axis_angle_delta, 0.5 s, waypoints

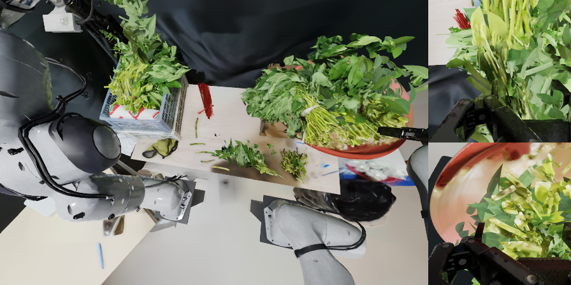R 350 -510 409, 50 -3 -86, -1 100 -4, 88. L 532 500 529, 20 -16 -97, 10 98 -14, 63. Camera 64 -1 917, 29 14 -95, 18 -98 -9

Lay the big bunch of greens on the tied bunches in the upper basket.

left position: 0.1 0.3 -2.0; rotation: 0.00 -0.82 -0.57 0.4; gripper: 2.3
